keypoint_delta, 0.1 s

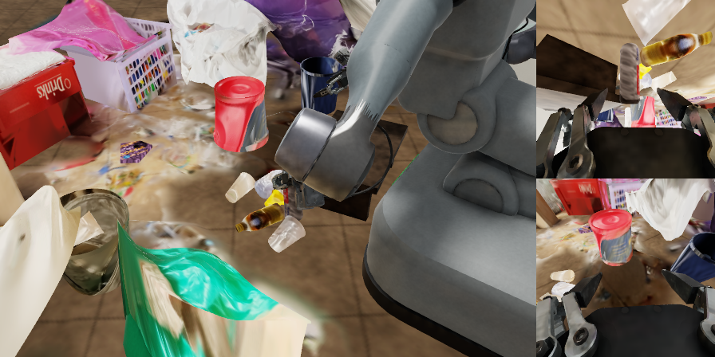R 159 716 1378, -71 60 38, 47 -1 88, 101. L 70 802 1011, -7 76 64, -99 3 -14, 84. Camera 928, 0 61 79, 100 0 0

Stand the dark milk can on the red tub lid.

L500523512496500499505501499
